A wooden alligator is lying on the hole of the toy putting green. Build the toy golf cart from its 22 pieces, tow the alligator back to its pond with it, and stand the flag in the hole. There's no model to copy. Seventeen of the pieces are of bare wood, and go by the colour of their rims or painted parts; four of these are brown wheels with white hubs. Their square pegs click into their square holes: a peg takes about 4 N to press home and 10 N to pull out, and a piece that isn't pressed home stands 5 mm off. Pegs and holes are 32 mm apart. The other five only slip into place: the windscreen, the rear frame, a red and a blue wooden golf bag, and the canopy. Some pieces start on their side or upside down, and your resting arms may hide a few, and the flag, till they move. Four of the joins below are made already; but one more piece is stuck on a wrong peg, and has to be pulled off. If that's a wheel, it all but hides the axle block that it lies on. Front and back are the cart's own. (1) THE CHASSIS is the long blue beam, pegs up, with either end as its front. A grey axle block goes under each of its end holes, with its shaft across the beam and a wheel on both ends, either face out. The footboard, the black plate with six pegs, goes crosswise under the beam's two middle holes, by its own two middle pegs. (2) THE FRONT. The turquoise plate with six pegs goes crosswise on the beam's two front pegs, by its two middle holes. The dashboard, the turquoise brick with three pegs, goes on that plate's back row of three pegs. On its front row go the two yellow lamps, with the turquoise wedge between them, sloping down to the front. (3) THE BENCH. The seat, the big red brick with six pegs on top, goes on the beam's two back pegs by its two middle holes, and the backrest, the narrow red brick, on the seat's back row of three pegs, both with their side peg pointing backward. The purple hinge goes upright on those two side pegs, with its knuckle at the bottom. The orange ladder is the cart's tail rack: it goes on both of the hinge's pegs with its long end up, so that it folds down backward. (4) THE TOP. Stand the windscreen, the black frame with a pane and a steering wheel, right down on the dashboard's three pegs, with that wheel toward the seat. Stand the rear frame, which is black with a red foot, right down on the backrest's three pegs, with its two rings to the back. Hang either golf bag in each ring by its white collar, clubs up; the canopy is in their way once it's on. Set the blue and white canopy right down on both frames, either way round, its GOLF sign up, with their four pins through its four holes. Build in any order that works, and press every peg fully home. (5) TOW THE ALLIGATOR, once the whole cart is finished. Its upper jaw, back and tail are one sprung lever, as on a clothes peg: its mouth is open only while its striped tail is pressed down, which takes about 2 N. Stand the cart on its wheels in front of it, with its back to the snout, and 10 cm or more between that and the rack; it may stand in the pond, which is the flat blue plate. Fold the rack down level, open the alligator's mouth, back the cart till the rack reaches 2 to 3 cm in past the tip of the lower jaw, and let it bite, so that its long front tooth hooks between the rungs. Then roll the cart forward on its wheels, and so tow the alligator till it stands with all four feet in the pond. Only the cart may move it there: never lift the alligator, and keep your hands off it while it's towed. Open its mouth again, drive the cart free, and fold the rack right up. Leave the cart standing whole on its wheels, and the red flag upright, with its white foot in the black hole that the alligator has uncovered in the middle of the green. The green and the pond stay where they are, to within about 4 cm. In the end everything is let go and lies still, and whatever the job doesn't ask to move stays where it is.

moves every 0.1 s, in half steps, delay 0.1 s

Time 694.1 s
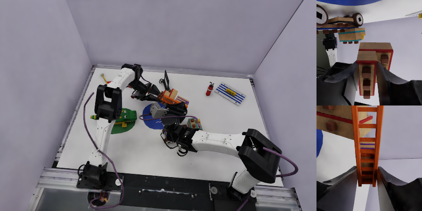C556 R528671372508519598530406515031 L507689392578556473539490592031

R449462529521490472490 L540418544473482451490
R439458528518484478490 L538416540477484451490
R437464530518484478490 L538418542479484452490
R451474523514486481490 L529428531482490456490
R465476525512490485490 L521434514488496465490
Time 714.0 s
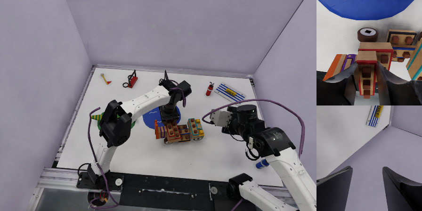C556 R589656345515567573515425565053 L515691356498599517598499517031

L495488514521510506490
L494488515519508506490
L494488515517506506490
L494488515515506506490
L494488515515506506490
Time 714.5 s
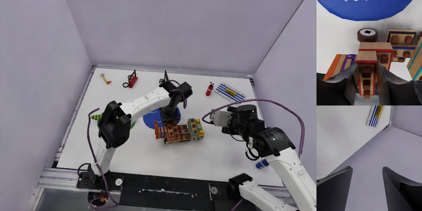C556 R590656345515567573515426565053 L515691356498598519599499516031

L494490515515506506490
L492490515514504503490
L493490513510500503490
L493492511508500501490
L497492506
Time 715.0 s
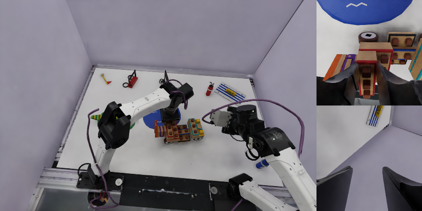C556 R590656345516567573515425565053 L514690357496597525599501513031

L498494504
L498494500
L500494496
L503496494
L502496496
L500496496
L500496496
L500498496
